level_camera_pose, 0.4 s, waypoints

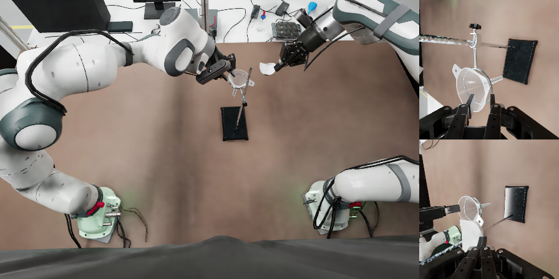R 257 634 578, -60 78 -16, 79 62 3, 1. L 77 699 591, 53 84 12, -83 54 -16, 29. Camera 1054, 0 91 40, 100 0 0
R564658394440578484579562503001 L519675398553584512417554484029

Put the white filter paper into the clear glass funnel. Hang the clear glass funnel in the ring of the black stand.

R548659397437576486577564500000 L504663393551585511416552484029
